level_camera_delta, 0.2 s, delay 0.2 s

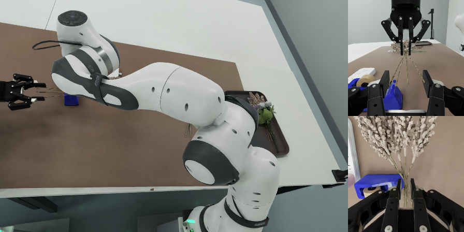R -163 715 500, -2 100 7, 15 7 -99, 20. L -302 723 473, 98 0 19, 19 7 -98, 56. Camera 851, 23 82 52, 96 -27 0

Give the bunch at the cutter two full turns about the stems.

R500500500500500500531 L500500500500500500484
